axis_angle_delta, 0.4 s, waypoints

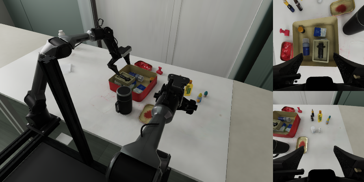R 228 -296 195, 64 0 -77, 0 -100 0, 96. L 437 76 136, 8 -39 -92, -98 14 -14, 100. Camera -285 -358 703, 67 32 -67, 43 -90 0

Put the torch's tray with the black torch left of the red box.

right position: 0.0 0.0 0.0; rotation: 0.45 -0.84 -0.30 0.1
left position: -0.2 -1.0 -7.7; rotation: 0.37 0.88 -0.31 8.9; gripper: 10.0
